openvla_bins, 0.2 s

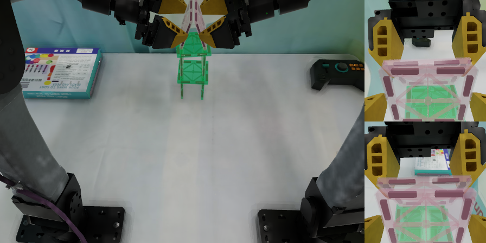R 45 -204 523, -93 16 33, 3 -86 51, 73. L 0 -204 523, 95 17 27, -2 87 -49, 73. Camera 548, -2 -53 -85

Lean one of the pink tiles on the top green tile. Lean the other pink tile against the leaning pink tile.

128 128 128 128 128 128 88 128 128 128 128 129 127 88
